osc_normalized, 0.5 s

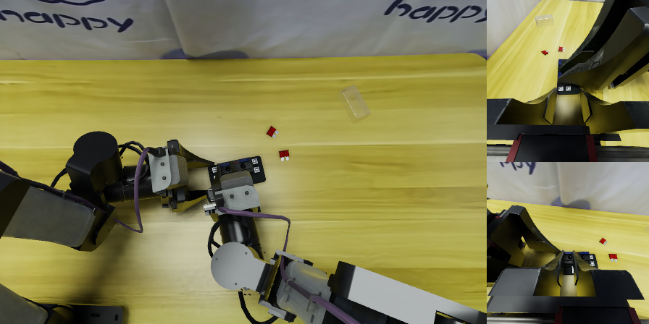R 270 52 40, 96 25 -10, 25 -97 -1, 18. L 256 81 18, 20 -95 -24, -98 -20 0, 50. Camera 143 11 629, 23 2 -97, 3 -100 -1

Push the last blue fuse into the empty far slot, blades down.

[0.015, 0.013, 0.074, 0.056, -0.013, -0.006, 0.25, 0.000, 0.000, 0.000, 0.000, 0.000, 0.000, 0.20]
